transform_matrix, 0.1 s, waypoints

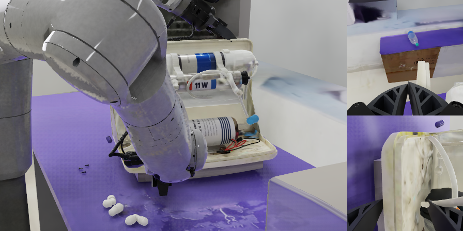R 316 -108 61, 25 85 -47, 15 44 88, 50. L 612 81 299, 81 -17 -57, -21 -98 -1, 10. Camera -54 -954 468, 41 86 -31, 90 -43 1
right matrix: -0.957 0.150 0.250 0.316 0.291 0.444 0.847 -0.108 0.016 0.883 -0.469 0.061; gripper: 0.050
left matrix: 0.553 -0.207 0.807 0.612 -0.124 -0.978 -0.166 0.081 0.824 -0.008 -0.566 0.299; gripper: 0.010

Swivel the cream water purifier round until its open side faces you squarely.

right matrix: -0.958 0.151 0.242 0.313 0.285 0.448 0.848 -0.107 0.019 0.881 -0.472 0.060; gripper: 0.046
left matrix: 0.563 -0.196 0.803 0.610 -0.112 -0.981 -0.161 0.079 0.819 0.000 -0.574 0.293; gripper: 0.000
